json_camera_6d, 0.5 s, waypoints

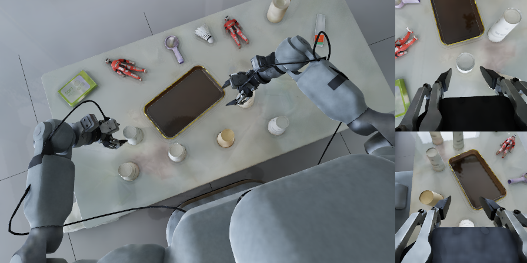R 103 -130 1049, -56 30 77, -24 -95 19, 67. L -283 6 1068, 36 -1 93, 48 86 -17, 66. Camera 1156, 0 -20 -98
{"right": {"position": [0.103, -0.130, 1.049], "rotation": [-0.795, 0.074, -0.603, -0.235, -0.953, 0.193], "gripper": 0.067}, "left": {"position": [-0.283, 0.006, 1.068], "rotation": [0.801, -0.505, -0.321, 0.475, 0.863, -0.172], "gripper": 0.066}}

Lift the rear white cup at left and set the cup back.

{"right": {"position": [0.103, -0.130, 1.049], "rotation": [-0.795, 0.075, -0.602, -0.237, -0.952, 0.195], "gripper": 0.066}, "left": {"position": [-0.264, 0.008, 1.112], "rotation": [0.797, -0.506, -0.328, 0.474, 0.862, -0.178], "gripper": 0.057}}
